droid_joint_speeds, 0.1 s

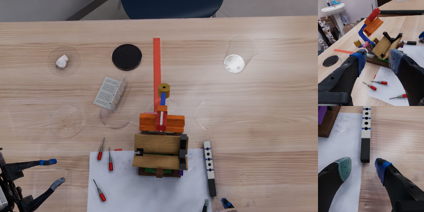R joints -27 25 -41 76 34 -28 30, 166 -129 33, 87 4 -50, 5 -100 0, 32. L joints -5 -65 54 65 -11 -23 -77, 221 189 199, 42 -91 -1, -89 -41 -20, 30. Camera 125 2 814, 33 -1 -94, -3 -100 0

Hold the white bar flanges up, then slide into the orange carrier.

[0.00, -0.01, 0.01, 0.00, -0.01, 0.01, 0.00, 0.66, 0.00, 0.00, 0.00, 0.00, 0.00, 0.00, 0.00, 0.68]
